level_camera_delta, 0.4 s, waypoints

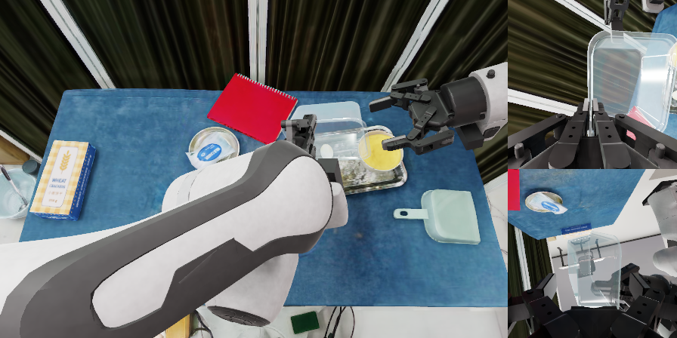R 222 509 303, -93 36 -11, 3 -22 -98, 85. L 91 482 287, 33 30 89, 31 86 -40, 3. Camera 842, 0 92 39, 100 0 0

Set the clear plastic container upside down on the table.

R496492497501503501500 L500500500500500500497
